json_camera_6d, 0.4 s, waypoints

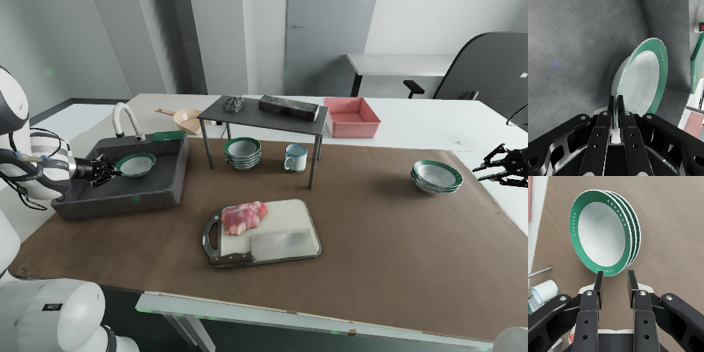R 686 -7 716, -33 29 90, 47 88 -11, 29. L -585 -12 905, 39 9 92, 34 -94 -5, 7. Camera 623, -2 -76 -65
{"right": {"position": [0.686, -0.007, 0.716], "rotation": [0.818, -0.383, 0.429, 0.470, 0.876, -0.113], "gripper": 0.029}, "left": {"position": [-0.585, -0.012, 0.905], "rotation": [-0.857, -0.333, 0.394, 0.343, -0.938, -0.047], "gripper": 0.007}}

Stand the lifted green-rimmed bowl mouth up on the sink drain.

{"right": {"position": [0.703, 0.017, 0.756], "rotation": [0.805, -0.399, 0.440, 0.501, 0.854, -0.141], "gripper": 0.030}, "left": {"position": [-0.587, -0.010, 0.909], "rotation": [-0.853, -0.325, 0.408, 0.330, -0.942, -0.060], "gripper": 0.000}}
